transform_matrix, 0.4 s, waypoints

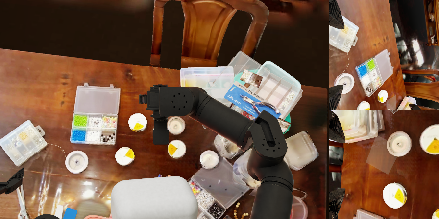R 548 42 140, 41 7 -91, -14 99 1, 80. L 265 449 221, 75 -30 -59, -36 -93 2, 92. Camera -29 -44 1565, 35 4 -93, 12 -99 0
right matrix: -0.903 -0.140 0.406 0.548 -0.123 0.990 0.066 0.042 -0.411 0.009 -0.912 0.140; gripper: 0.080
left matrix: 0.550 -0.365 0.751 0.265 -0.202 -0.931 -0.304 0.449 0.810 0.016 -0.586 0.221; gripper: 0.092

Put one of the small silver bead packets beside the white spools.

right matrix: -0.924 0.096 0.370 0.597 0.098 0.995 -0.015 -0.009 -0.369 0.023 -0.929 0.229
